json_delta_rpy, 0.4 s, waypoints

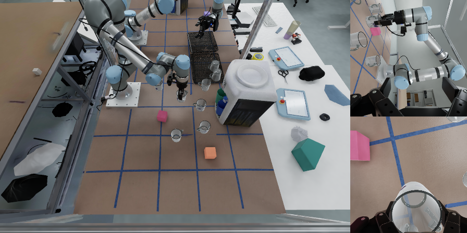R 463 -464 118, -1 0 -100, 20 98 0, 73. L 577 -17 307, -64 -77 0, -9 7 99, 87. Camera 432 -1123 1004, -2 48 -88, 100 0 -2

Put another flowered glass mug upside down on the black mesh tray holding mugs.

{"right": {"position": {"x": 110.8, "y": 55.9, "z": 16.5}, "rotation": {"roll": 0.8, "pitch": -23.2, "yaw": 7.8}, "grip": 0.38}, "left": {"position": {"x": -1.3, "y": -0.5, "z": 2.6}, "rotation": {"roll": -0.7, "pitch": -0.8, "yaw": 0.0}, "grip": 1.00}}
